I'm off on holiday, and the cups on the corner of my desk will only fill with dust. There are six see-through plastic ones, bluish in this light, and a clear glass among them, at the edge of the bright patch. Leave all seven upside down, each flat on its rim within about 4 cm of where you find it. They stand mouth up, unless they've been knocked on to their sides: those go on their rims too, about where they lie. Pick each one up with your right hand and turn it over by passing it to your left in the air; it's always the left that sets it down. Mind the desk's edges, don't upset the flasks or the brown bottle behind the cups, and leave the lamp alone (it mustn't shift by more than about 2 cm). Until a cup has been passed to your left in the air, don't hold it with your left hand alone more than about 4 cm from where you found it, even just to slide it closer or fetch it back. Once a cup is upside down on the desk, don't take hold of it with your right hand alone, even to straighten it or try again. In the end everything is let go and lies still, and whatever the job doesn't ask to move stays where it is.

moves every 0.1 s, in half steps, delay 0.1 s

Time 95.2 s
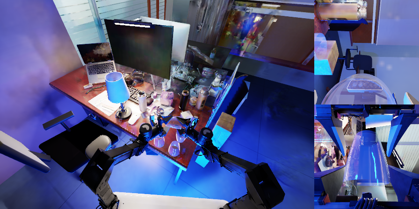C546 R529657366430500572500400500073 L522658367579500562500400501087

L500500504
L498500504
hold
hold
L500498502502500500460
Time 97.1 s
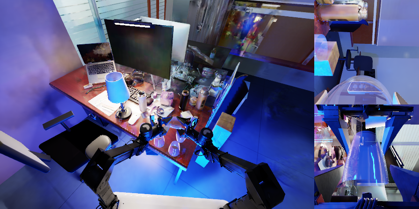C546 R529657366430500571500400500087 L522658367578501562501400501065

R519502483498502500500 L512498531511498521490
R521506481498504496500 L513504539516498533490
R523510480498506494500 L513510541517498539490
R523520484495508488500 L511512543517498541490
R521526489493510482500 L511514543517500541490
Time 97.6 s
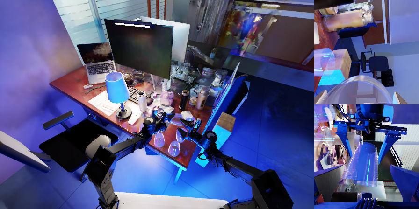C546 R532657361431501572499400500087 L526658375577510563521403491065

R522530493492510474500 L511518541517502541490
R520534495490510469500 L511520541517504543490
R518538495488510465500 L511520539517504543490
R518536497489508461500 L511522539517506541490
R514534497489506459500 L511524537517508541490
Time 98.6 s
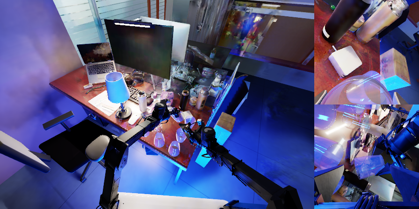C546 R538667359448541575451414513087 L532668394569540560569439462065

R512536495487494453500 L504538524513516541490
R512536495485492453500 L503542520515518541490
R512534495485490453500 L501544516513520539490
R514532493485490453500 L501542514513522539490
R514530493485488453500 L501542510513522537490
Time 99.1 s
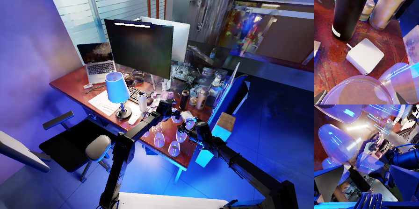C546 R539671359461562568425436515087 L534678399563555555577467446065

R514528493485486453500 L499542508510522535490
R513528491483484455500 L498540504510524535490
R513526491483482455500 L498538502510524535490
R513524491483482455500 L498534500508522530490
R513522489483480455500 L498532500506520526490
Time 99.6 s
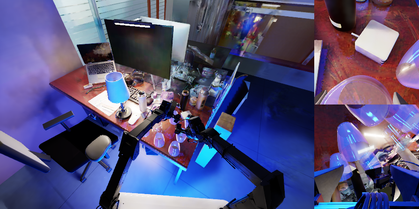C546 R540676360477580556406467509087 L534688401555567549570494429065

R513522489483480457500 L500528498503514516490
R513520489483480459500 L500524498501506508490
R513516489486488471500 L500512498
R513514489488490477500 L500514498
R513512491491490479500 L500514500
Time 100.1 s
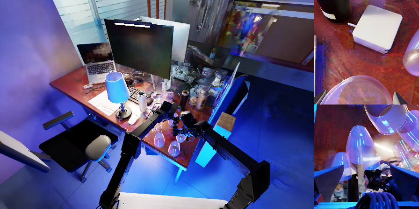C546 R540678359489588547401489499087 L534693401553571546566500425065

R511512491491492481500 L500510500
R511510491491494485500 L502508502
R512510493493496486500 L500510502
R510512493495496488500 L500510502
R510512493495498490500 L500512500
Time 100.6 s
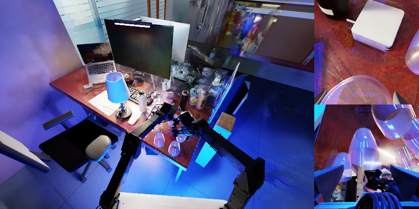C546 R541680359495590544400497494087 L534696401553571546566500425065

R510508493496500494500 L500508500
R510508493496500494500
R510506493496500494500
R510506493496500494500
R510506493496500494500
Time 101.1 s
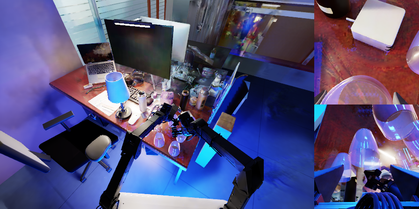C546 R541680359496590543400498493087 L534697401553571546566500425065

R508504495
R504502498
hold
hold
hold
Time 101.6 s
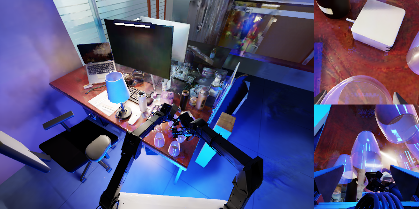C546 R542681359497591541400500493087 L534697401554570547566500425065

hold
L498502498500500500523
L498500498500500500523
L491484493500500500518
L487460491
L473444482502498498500
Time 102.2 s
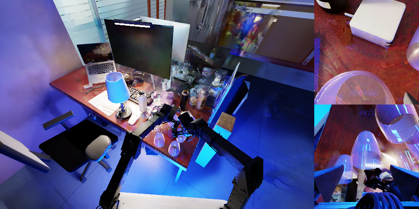C546 R542681359498591541400500493087 L533697400553572546566499425087

L460436477502496498500
L467452484
L463458482500494498500
L452462473498492498500
L463466482500492498500
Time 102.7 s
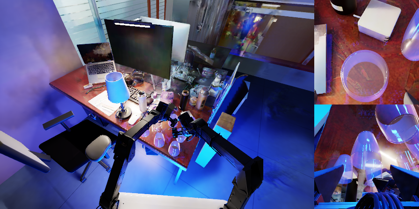C546 R542681359498591541400501493087 L525687395552572547568499427087

L459462487502490494500
L450468479498486494500
R500506502 L444460476497482492500
R500512506 L443456480497480490500
R499516508 L446462480495478488500
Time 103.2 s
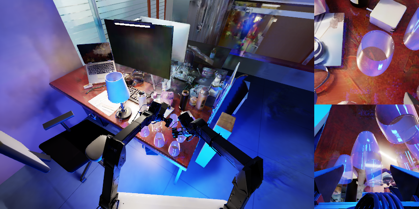C546 R542682359498591541400501493087 L512678389549571551576494435087

R499520508 L448468479495476486500
R499520510 L451470481495476486500
R497520510 L453470483495476486500
R497520510 L455474485495476486500
R497520510 L457476485495476486500
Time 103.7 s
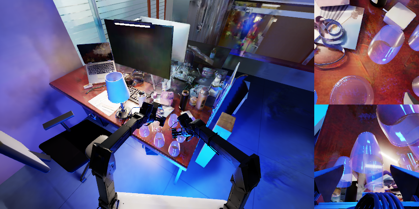C546 R542686361498591541400501493087 L501672384546570555585485449087

R497518510 L461476487497476484500
R497518508 L463478488497476484500
R497520508 L465480490497478484500
R495520508 L467482492495478486500
R495520508 L469482492497478486500
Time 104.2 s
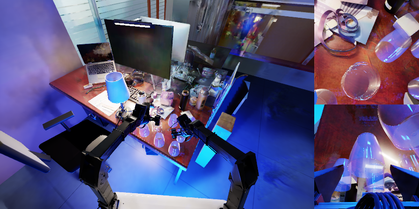C546 R542690363498591541400501493087 L492668380542567560590474466087

R495518508 L473486492497480486500
R494514506 L484490497497486490500
R494514504 L486490499499490492500
R496514504 L486490497500490494500
R496514504 L486490499500490494500
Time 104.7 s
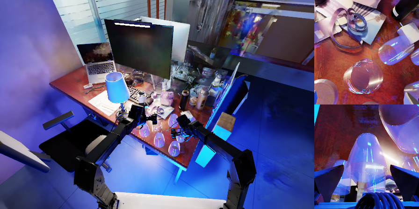C546 R542693364499591542400502493087 L487666378540566563591466478087

R494514504 L488492499500492494500
R494514506 L486494497500492494500
R496512504 L490494499500494496500
R496510504 L492492499
R494510504 L490494499502496498500
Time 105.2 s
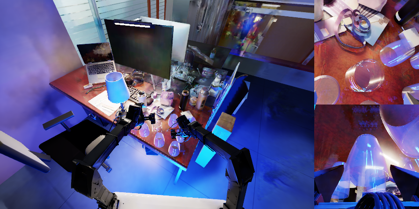C546 R542696365499591541400502493087 L485665377539566565591463483087

R494508502 L492494499
R496504500 L496496500
R496502500 L498496502
R496502498 L498496502
R496502498 L498496504
R496502498 L498496504
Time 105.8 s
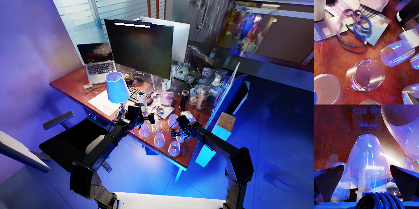C546 R542697366499591541400502493087 L484665376539566565591462484087

R496500500 L498496502
hold
hold
hold
hold
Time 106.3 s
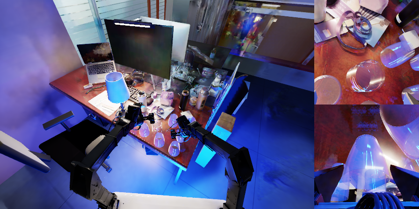C546 R541697366498591541400501493087 L484664377538565566591462484087

R500498500502500500463
R500498500502500500463
R500498500502500500475
R500498500500500500478
R500498502500502500478
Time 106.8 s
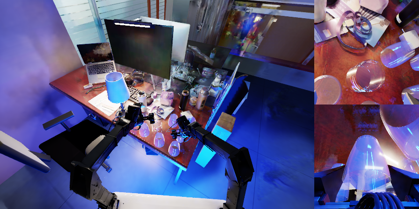C546 R541697366498591541400501493073 L484664377538565566591462484087

R500498500500500500478
R500486500500502502490 L508500493
R500476500 L515498487500502496500
R498460500505508514490 L523496480499502492500
R498452500508514528490 L527494480501504488500
R496450500511518537490 L529494480501502484500
R496454502511520539490 L527492480501500480500
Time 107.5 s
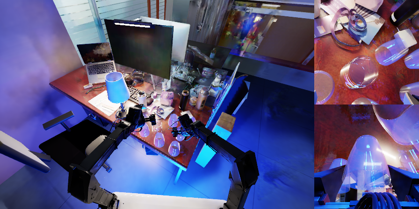C546 R541690365490589545400491497073 L487664373541563566589458484087

R492456501511520541490 L527492480500498476500
R488456501511518543490 L527490482502498472500
R486456501511516545490 L529490482502498468500
R486456501511514545490 L529490482500496466500
R484456501509514545490 L531488480499496462500
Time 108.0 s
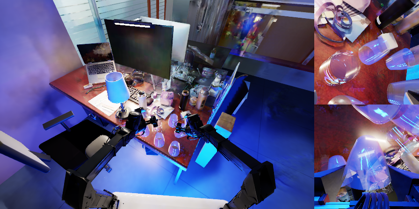C546 R540680364471579554409460509073 L492663369551553568580441487087

R484456501509512545490 L531488480499498460500
R482458499509510547490 L531486480497500460500
R482458497509506547490 L531486480497500460500
R482458499509504549490 L531486480497502458500
R480458499509502549490 L533486478495504456500
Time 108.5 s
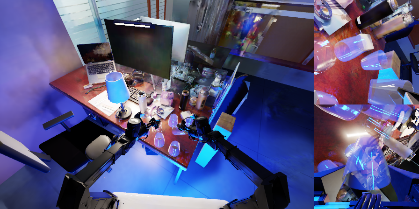C546 R538671363452562562428431513073 L498662364562538569560420491087

R480458497509500547490 L533484478495506456500
R480458495509498547490 L532484476495506458500
R482460495509496545490 L532484476493508458500
R482464495509494545490 L532482476493510458500
R484466495509490543490 L531484478493512462500
